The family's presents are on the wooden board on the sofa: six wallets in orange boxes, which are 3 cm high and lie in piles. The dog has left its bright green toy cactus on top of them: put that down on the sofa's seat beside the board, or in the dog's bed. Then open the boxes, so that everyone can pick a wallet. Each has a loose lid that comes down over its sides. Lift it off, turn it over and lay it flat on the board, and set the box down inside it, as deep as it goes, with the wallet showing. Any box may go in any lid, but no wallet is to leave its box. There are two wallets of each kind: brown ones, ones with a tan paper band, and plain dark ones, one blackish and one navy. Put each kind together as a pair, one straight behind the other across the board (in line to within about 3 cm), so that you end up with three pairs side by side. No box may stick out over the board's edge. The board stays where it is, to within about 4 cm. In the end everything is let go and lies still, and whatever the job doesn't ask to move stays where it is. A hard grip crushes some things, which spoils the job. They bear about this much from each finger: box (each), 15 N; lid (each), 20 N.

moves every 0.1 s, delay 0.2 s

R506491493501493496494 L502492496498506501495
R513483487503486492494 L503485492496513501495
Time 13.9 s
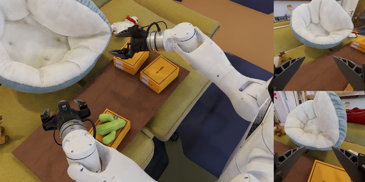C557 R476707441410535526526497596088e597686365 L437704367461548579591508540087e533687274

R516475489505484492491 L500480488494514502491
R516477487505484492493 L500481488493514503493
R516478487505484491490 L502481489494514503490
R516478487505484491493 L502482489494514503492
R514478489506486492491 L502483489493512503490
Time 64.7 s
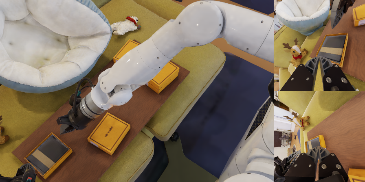C557 R433724350432571482560568542000e541617376 L410724322483555581585551484000e487643234

hold
hold
hold
R504499502 L504499501500503503500
R508499504499500499500 L508497502500506506500
R513499506498500499500 L515499505500510509500
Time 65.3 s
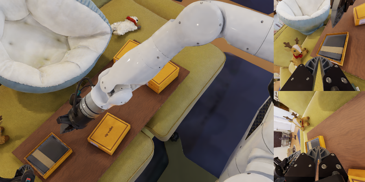C557 R434724350432571483560568542000e542616377 L410724322482555582583552483000e487643234

R517499507497500500500 L520501506500513512500
R519500508497500500500 L522503506499513512500
R519501508497500499500 L522503505499513512500
R519500507497500499500 L522501506500513513500
R519500507497500500500 L522502506500513512500
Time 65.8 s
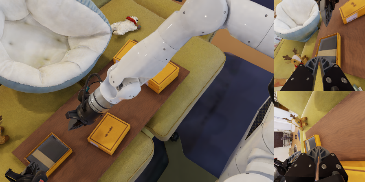C557 R443724354432571479561570538000e546613384 L419723325489552585562570465000e488642232

R519500507497500500500 L523502506500514512500
R519501508497501499500 L522502506500513512500
R518500507 L522502506500513512500
R518500507497500500500 L523501506500514512500
R519500507497500500500 L522501506500513512500
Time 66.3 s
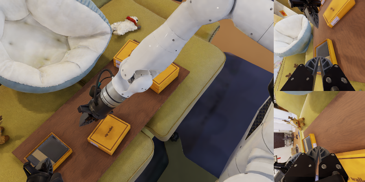C557 R451724358432570477562571534000e550610389 L428723328496551586536581454000e489642230

R520501508497500499500e507492506 L521500506500513512500
R519500507497500499500e506492504 L521500506500513512500
R518501509497501499500 L520500507500513513500
R519501508497501499500 L521500507500513513500
R519500507497500500500 L521500506500513512500
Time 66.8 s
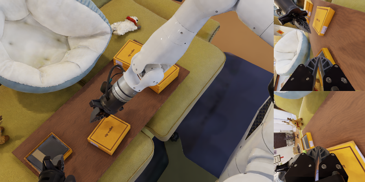C557 R461724362433569473563572529000e555607394 L439724331505551586504586448000e489641229

R519500507497500500500 L521500506500513512500
R519501508497500499500 L521500506500513512500
R519500507497500499500e505493503 L521500507500513512500
R518500508497500500500e504492501 L521500506500513513500
R519501507498500499500 L521499507500514513500
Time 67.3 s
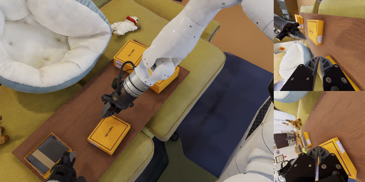C557 R471724366433568469563574524000e560605398 L450724334513554583468582452000e489640228

R519501508498500499500 L521499506500514512500
R511500504 L512499505500507507500
R510500504498501500500 L511500503500506506500
R511499503 L513501503500508508500
R512501504498500499500e499495497 L514500504500508507500
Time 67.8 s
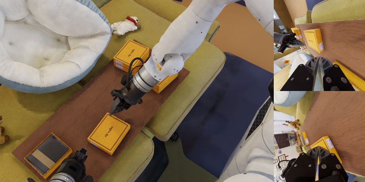C557 R477724369433567468564574521000e562603400 L457724337517557580448575458000e489639228

R507500502e494495494 L509499503500505504500
R506501502 L507500502500504503500
R507500501499500500500 L507501501500505504500
R508500501 L508500502500505505500
R508500503 L508500503500505505500
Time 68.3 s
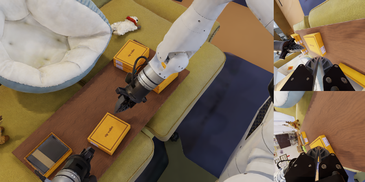C557 R481724371433567466564574520000e562601399 L461724338520559578437569464000e489638228

R507500502498500500500e496497496 L509500502500505504500
R505500501e494497494 L506500501500503502500
R502502501 L503500501
hold
hold
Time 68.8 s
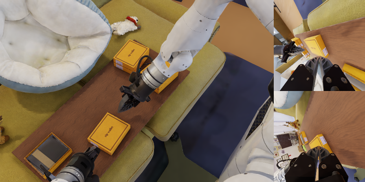C557 R484724372433566466564574518000e562600399 L464724339521560577431565468000e489638227

L502501500
L502501500
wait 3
R502508501 L503509502500501500500
R503515503 L505517504
R503521501 L505522503
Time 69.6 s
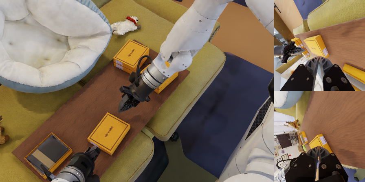C557 R484725372433566465564575518000e561602399 L464725339521560577431565469000e489639228

R501522500 L503522501
R500517498 L502517501
R499511497e491507493 L503512502
R497504495e490502492 L503506504
R497502494 L505502505
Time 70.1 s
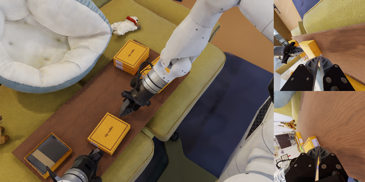C557 R484733372433566465564575517000e559608399 L465733340522560577431565469000e488642232

R496500494 L504500507
R496500493 L505500508
R497500495 L504499505
R499500494 L504498504
R499492494 L504490504
